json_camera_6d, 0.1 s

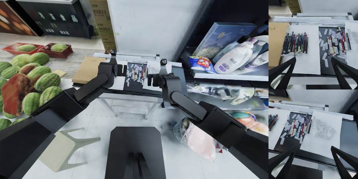R 144 -72 513, -7 -27 96, 100 -6 5, 99. L -114 -128 542, 5 -19 98, 100 9 -4, 99. Base. Camera 530, 1 -48 -88
{"right": {"position": [0.144, -0.072, 0.513], "rotation": [-0.047, -0.961, -0.271, 0.997, -0.063, 0.050], "gripper": 0.099}, "left": {"position": [-0.114, -0.128, 0.542], "rotation": [0.077, -0.977, -0.196, 0.996, 0.086, -0.036], "gripper": 0.099}, "base": [0.000, 0.000, 0.000]}

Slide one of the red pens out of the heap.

{"right": {"position": [0.144, -0.072, 0.512], "rotation": [-0.047, -0.961, -0.272, 0.997, -0.063, 0.050], "gripper": 0.099}, "left": {"position": [-0.114, -0.128, 0.542], "rotation": [0.077, -0.978, -0.196, 0.996, 0.086, -0.037], "gripper": 0.099}, "base": [0.008, 0.001, 0.000]}
